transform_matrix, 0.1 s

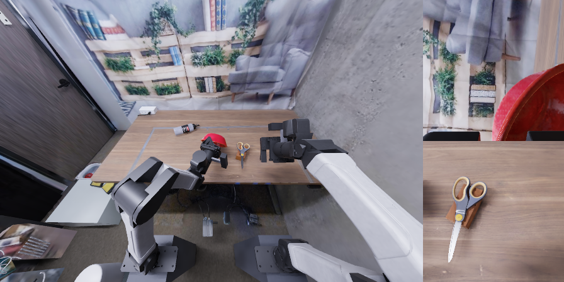R 327 -249 188, 64 0 -77, 0 -100 0, 74. L 476 31 172, 91 -40 7, 2 -13 -99, 7. Camera 19 8 642, 68 1 -73, 0 -100 -2
right matrix: 0.769 0.001 0.639 0.327 0.003 -1.000 -0.002 -0.249 0.639 0.003 -0.769 0.188; gripper: 0.074
left matrix: -0.405 0.019 0.914 0.476 -0.908 -0.130 -0.399 0.031 0.111 -0.991 0.070 0.172; gripper: 0.007

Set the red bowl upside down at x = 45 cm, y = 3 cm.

left matrix: -0.433 0.070 0.899 0.473 -0.901 -0.024 -0.433 0.026 -0.009 -0.997 0.074 0.148; gripper: 0.000
